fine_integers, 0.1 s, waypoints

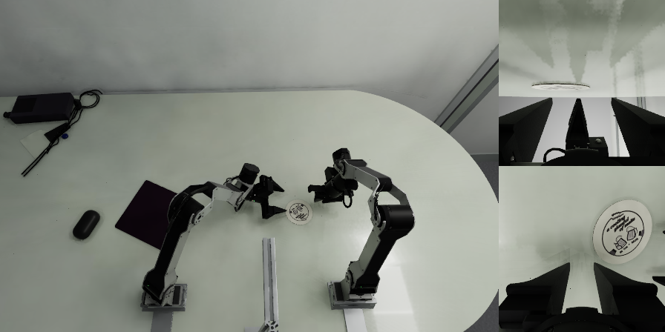R 316 -242 35, 4 25 -97, 1 97 26, 31. L 320 -104 30, 2 -87 -50, 100 3 0, 78. Camera -150 47 1004, 54 -3 -84, -2 -100 2
31588,-24155,3491,238,30820,4001,3123,32046,-10443,3012,15592,15962,-8990,7830

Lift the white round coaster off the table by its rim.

31593,-24039,2998,296,31100,4044,2990,31692,-11221,2516,15973,15813,-9134,7714
